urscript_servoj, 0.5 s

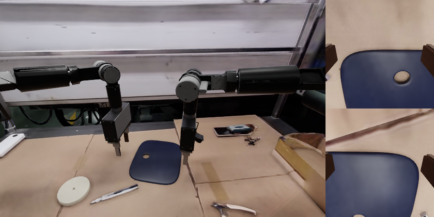R joints 25 99 -15 -69 -61 -83 -6, 560 -84 94, 0 0 -100, -98 18 0, 74. L joints -25 85 20 -64 60 -86 47, 604 166 93, 0 0 -100, 99 -17 0, 74. Torso joints 372. Base. Head 0 28. Camera 123 1 521, 88 0 -47, 0 -100 0
servoj([0.4317, 1.7349, -0.2534, -1.2079, -1.0562, -1.4423, -0.1078]) # right
rq_move(0) # right
servoj([-0.4353, 1.4792, 0.3571, -1.1195, 1.0463, -1.5001, 0.8134]) # left
rq_move(0) # left
set_torso([0.372])
set_base([0.000, 0.000, 0.0000])
set_head([-0.0002, 0.4920])

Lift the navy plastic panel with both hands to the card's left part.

set_base([0.024, -0.007, -0.0036])
